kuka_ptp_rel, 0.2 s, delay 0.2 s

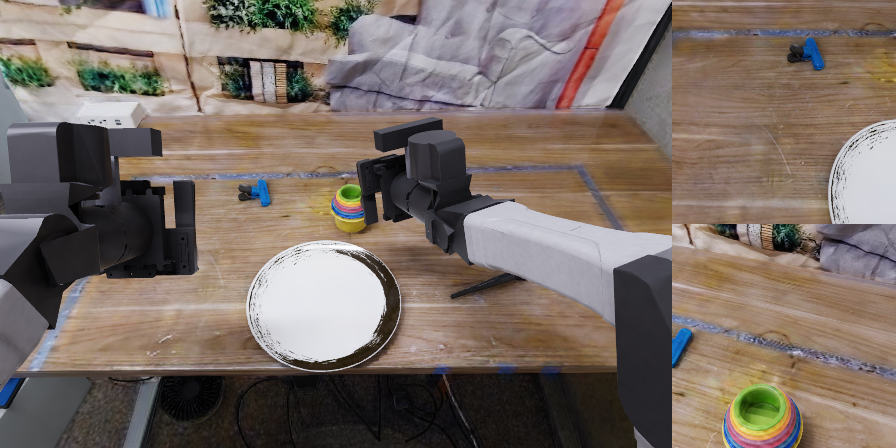R joints 21 113 81 9 1 0, 531 -46 139, 87 32 -38, 35 -94 0, 73. L joints 0 71 71 -40 -1 0, 339 251 227, 76 1 -64, 1 -100 -1, 74. Camera 4 36 626, 70 0 -72, -2 -100 -2

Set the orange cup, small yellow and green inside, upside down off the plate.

R: PTP_REL {A1 -0.01, A2 0.06, A3 -0.03, A4 -0.13, A5 -0.21, A6 -0.15}
